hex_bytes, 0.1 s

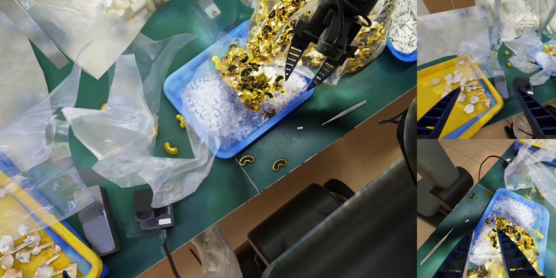R 182 775 283, -37 71 -60, -91 -12 41, 43. L -267 654 -99, -22 57 79, 96 -2 28, 102. Camera 895, 0 98 20, 100 0 0

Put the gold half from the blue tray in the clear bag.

8258308B189D77178E969800800800800800800000
